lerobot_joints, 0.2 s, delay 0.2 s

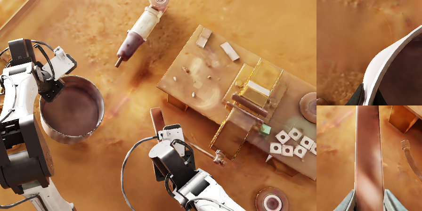R joints 52 85 45 -15 14 25, 251 30 194, 53 29 -79, 41 -91 -6, 30. L joints 27 111 76 -37 14 58, 397 389 168, 38 -7 -92, -52 -84 -15, 9. Camera 4 6 1226, 34 7 -94, 20 -98 0
{"right_j1.pos": 52.4, "right_j2.pos": 85.1, "right_j3.pos": 45.0, "right_j4.pos": -14.9, "right_j5.pos": 14.1, "right_j6.pos": 24.8, "right_grip.pos": 30, "left_j1.pos": 26.8, "left_j2.pos": 110.8, "left_j3.pos": 76.2, "left_j4.pos": -36.7, "left_j5.pos": 13.5, "left_j6.pos": 57.9, "left_grip.pos": 9}

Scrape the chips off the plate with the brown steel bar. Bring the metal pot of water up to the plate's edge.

{"right_j1.pos": 50.4, "right_j2.pos": 84.0, "right_j3.pos": 50.8, "right_j4.pos": -19.9, "right_j5.pos": 17.0, "right_j6.pos": 29.4, "right_grip.pos": 0, "left_j1.pos": 21.8, "left_j2.pos": 107.9, "left_j3.pos": 81.7, "left_j4.pos": -34.5, "left_j5.pos": 12.0, "left_j6.pos": 52.6, "left_grip.pos": 0}
